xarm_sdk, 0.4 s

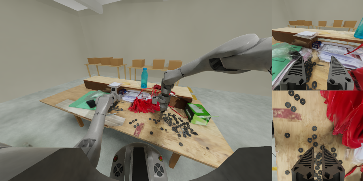R 270 -204 41, -1 -1 -100, 94 -33 -1, 34. L 515 223 123, 89 0 -45, 0 -100 0, 119. Base. Camera -238 23 585, 89 0 -46, 0 -100 0
right.set_servo_cartesian([270.5, -204.5, 40.6, -179.6, 0.5, 70.8])
right.set_gripper_position(243)
left.set_servo_cartesian([514.6, 223.0, 123.2, 179.5, -63.3, 0.5])
left.set_gripper_position(841)
base.move(0.0, 0.0, 0.0)

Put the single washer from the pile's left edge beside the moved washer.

right.set_servo_cartesian([283.2, -214.2, 35.3, -179.6, 0.5, 70.8])
right.set_gripper_position(248)
left.set_servo_cartesian([514.8, 223.0, 123.3, 179.5, -63.3, 0.5])
base.move(-0.2, 0.1, 0.0)
